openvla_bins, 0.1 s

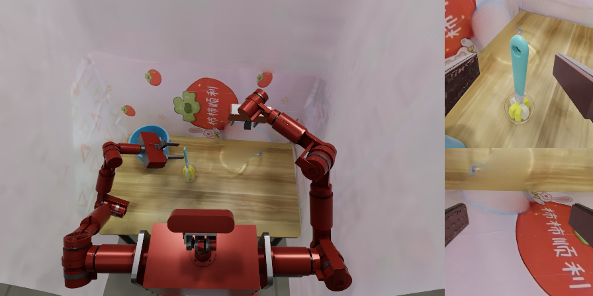R 91 -106 1129, -11 20 97, -99 -6 -10, 94. L -198 13 1178, 76 4 64, 39 77 -50, 67. Camera 1264, 2 -56 -83

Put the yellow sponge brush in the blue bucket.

128 128 128 128 128 128 254 131 129 132 128 128 128 183
